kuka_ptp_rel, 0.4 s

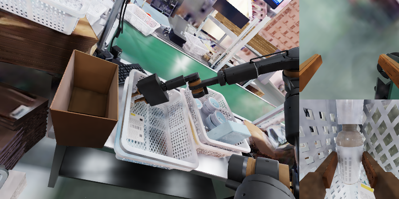R joints 79 36 89 104 20 13 -23, 596 -468 76, 39 39 -83, -56 -61 -55, 29. L joints -83 -90 106 -103 18 47 -21, 269 410 -401, 21 -1 -98, 0 -100 1, 72. Base. Head -49 54. Camera 330 -29 509, 33 -73 -60, -58 -66 48

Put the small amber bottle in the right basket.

R: PTP_REL {A1 20.88, A2 5.78, A3 -17.68, A4 0.73, A5 -3.15, A6 13.91, A7 6.56}
R: GRIP(18.3)
SET_base({forward 0.0, left 0.0, turn_left 0.16})
